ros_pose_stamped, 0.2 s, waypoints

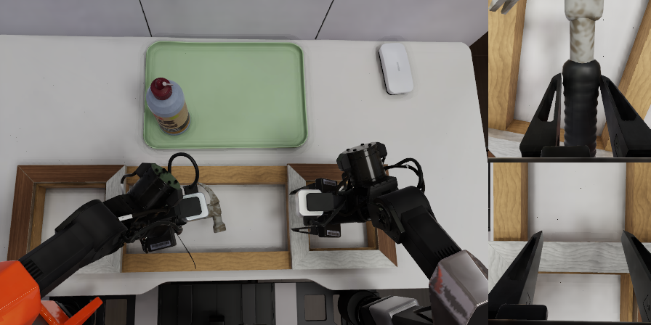R 215 -146 112, -1 64 -77, 100 0 -1, 66. L 205 91 96, 9 -33 -94, -97 -22 -2, 33. Camera 146 1 873, 21 -6 -98, -2 -100 6
right_pose: {position: {x: 0.2150, y: -0.1456, z: 0.1121}, orientation: {x: -0.667, y: -0.662, z: -0.239, w: 0.245}}
right_gripper: {position: 0.0659}
left_pose: {position: {x: 0.2048, y: 0.0908, z: 0.0960}, orientation: {x: 0.769, y: -0.615, z: 0.141, w: 0.102}}
left_gripper: {position: 0.0325}

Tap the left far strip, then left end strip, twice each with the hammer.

right_pose: {position: {x: 0.2149, y: -0.1455, z: 0.1122}, orientation: {x: -0.667, y: -0.662, z: -0.238, w: 0.245}}
right_gripper: {position: 0.0656}
left_pose: {position: {x: 0.2053, y: 0.0530, z: 0.0900}, orientation: {x: 0.731, y: -0.659, z: 0.132, w: 0.119}}
left_gripper: {position: 0.0000}
